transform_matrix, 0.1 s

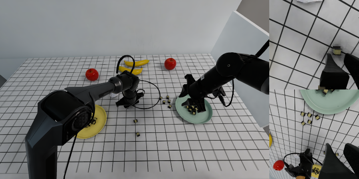R 309 -157 165, 21 24 -95, -96 -15 -25, 30. L 375 73 16, 13 5 -99, 42 -91 1, 29. Camera 28 33 583, 63 2 -78, 0 -100 -3
right matrix: 0.199 -0.957 0.211 0.309 -0.959 -0.145 0.243 -0.157 -0.202 -0.251 -0.947 0.165; gripper: 0.030
left matrix: 0.899 0.418 0.132 0.375 0.416 -0.908 0.049 0.073 0.140 0.011 -0.990 0.016; gripper: 0.029

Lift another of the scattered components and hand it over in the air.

right gripper: 0.031
left matrix: 0.898 0.419 0.131 0.374 0.416 -0.908 0.052 0.075 0.141 0.008 -0.990 0.013; gripper: 0.030
